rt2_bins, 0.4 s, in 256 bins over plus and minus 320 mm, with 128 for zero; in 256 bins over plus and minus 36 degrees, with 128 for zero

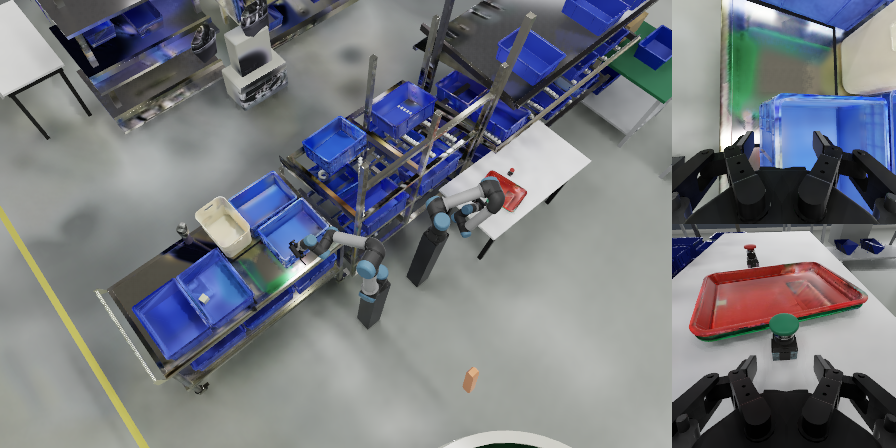R -39 -827 439, -8 -81 -58, -99 10 0, 68. L 486 656 769, 37 27 -89, 93 -1 38, 68. Camera -705 1328 3835, 34 -30 -89, -65 -76 1

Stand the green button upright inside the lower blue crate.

0 128 123 124 128 128 128 67 128 128 128 128 128 128 50
